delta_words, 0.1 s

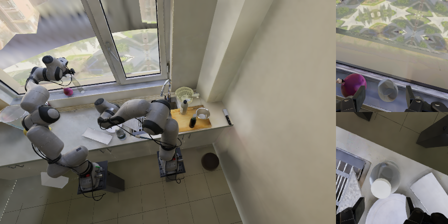R -477 1077 591, -1 100 1, -83 -1 -56, 67. L -959 892 1050, -24 83 50, 90 0 43, 66. Camera 1322, 0 82 57, 100 0 0

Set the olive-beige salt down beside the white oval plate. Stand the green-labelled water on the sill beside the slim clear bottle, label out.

R right 47 up 39 away 14 cw 6 tipright 1 close 1 L right 43 up 15 near 55 tipnear 1 ccw 1 tipright 1 close 1
